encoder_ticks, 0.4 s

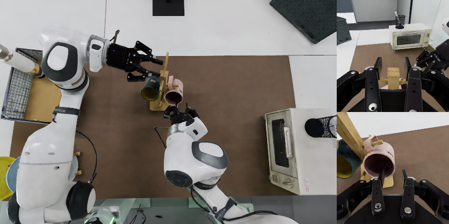R joints 7 8 29 -114 -58 141 87, 608 -53 220, 70 -9 -71, -16 -99 -4, 40. L joints -14 49 10 -44 -85 82 94, 708 37 371, -20 -96 -21, -98 20 1, 41. Camera 479 12 882, 15 -1 -99, -2 -100 1
2124,2134,2381,748,1386,3655,3038,40,1892,2607,2166,1548,1079,2986,3113,41

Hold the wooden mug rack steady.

2126,2173,2367,768,1350,3666,3054,40,1873,2589,2168,1469,1085,3006,3170,41
